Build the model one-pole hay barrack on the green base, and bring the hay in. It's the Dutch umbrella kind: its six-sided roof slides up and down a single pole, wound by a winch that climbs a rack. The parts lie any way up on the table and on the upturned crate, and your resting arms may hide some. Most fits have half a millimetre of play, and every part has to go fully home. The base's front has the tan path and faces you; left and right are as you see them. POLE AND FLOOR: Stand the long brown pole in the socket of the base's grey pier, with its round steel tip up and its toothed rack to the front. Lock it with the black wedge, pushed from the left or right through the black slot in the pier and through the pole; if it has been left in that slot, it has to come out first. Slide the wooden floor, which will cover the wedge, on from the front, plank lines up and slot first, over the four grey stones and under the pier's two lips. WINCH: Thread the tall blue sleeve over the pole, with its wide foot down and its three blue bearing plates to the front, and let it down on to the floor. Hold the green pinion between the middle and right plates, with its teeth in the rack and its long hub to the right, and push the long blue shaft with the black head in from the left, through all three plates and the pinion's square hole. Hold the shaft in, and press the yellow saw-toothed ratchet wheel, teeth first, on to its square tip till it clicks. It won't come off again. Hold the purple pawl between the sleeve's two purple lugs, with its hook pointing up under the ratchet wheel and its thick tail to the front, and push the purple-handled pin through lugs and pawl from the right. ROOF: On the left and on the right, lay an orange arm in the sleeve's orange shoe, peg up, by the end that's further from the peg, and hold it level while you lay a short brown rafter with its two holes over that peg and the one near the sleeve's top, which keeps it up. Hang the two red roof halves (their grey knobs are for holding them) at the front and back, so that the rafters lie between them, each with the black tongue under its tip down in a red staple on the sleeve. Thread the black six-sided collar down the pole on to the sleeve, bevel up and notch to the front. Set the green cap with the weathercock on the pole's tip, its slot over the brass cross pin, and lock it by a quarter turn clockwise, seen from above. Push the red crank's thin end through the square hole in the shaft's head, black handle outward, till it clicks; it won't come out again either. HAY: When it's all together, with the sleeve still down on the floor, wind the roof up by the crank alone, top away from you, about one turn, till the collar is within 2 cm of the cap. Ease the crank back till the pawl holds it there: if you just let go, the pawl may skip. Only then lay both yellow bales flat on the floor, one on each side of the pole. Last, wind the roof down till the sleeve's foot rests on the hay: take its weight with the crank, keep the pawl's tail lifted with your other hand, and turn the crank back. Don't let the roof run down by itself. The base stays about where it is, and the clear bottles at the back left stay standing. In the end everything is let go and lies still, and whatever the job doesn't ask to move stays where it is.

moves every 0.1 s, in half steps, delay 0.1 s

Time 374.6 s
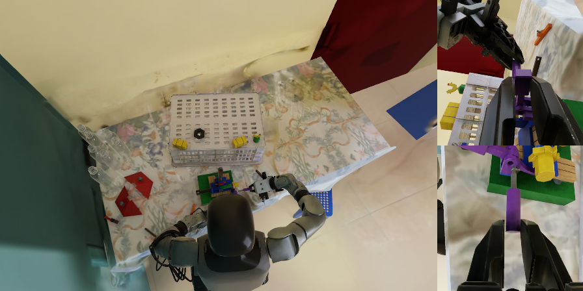C564 R534774329428569501479477595011e579718292 L521771315589504546506598480013e451741271

R499504496
R499504496
R499504496
R499504496502498501490e501502498
R497506495503498503490e499504496
R497506495503498503490e499506496
R499506496e501504496
R499504496
R499502497
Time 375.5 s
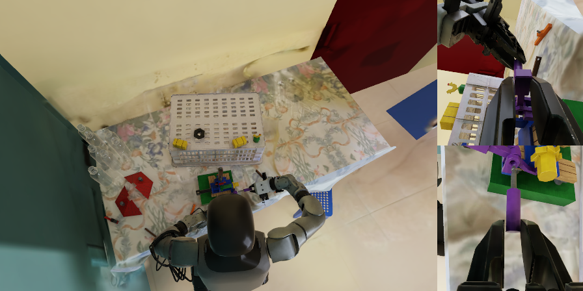C564 R534775329427568502479475594011e579718292 L521771315589504546506598480013e451741271

R497502497
R497502497
R497502497
R499504497
R499504497
R499504497
R499502496
R499502496
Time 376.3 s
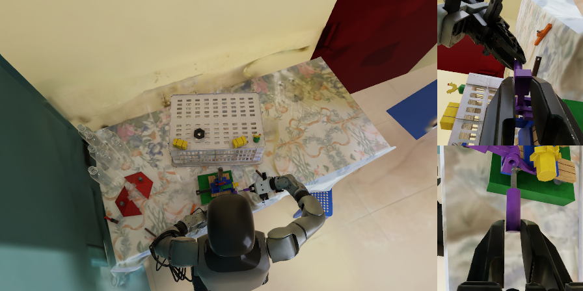C564 R534775329427568502479474594011e579718292 L521771315589504546506598480013e451741271

R497502495
R499502497
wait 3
R501502498
R501502498
R499502497496500499490
hold
R499502497496502501490
R496498499495502503490
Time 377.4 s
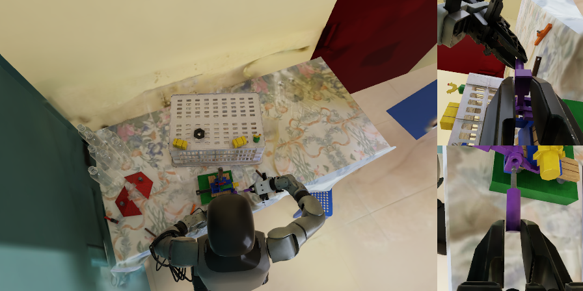C564 R534775328428569501478476595011e578718292 L521771315589504546506598480013e451741271

R496498501
R497500501496502501490
R497498501496500501490
R497498503
R497498503
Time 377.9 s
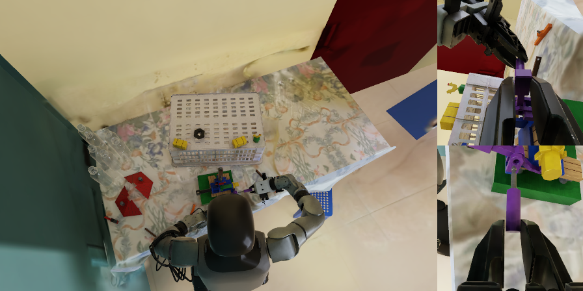C564 R534775328428569499479479595011e578718292 L521771315589504546506598480013e451741271

R497498501
R496496501
R496496501
R496496501
R496496501
R497498501
hold
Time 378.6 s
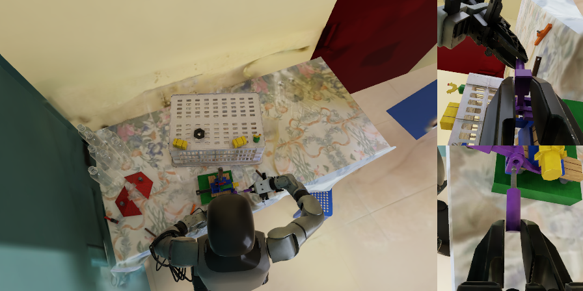C564 R534775328428569499478479595011e578719292 L521771315589504546506598480013e451741271

R497498501
R496496501
R496496501
R497498501
hold
